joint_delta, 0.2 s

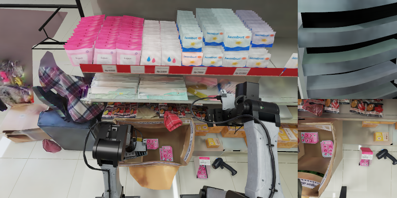R joints -13 77 97 -84 -7 -12, 277 -242 718, 45 2 -89, 2 -100 -2, 98. L joints -6 114 42 -9 7 79, 293 148 324, 14 -14 -98, -99 -8 -13, 72. Camera -59 73 1268, 63 -3 -77, -3 -100 2

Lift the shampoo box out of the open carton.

L500496496495500500459
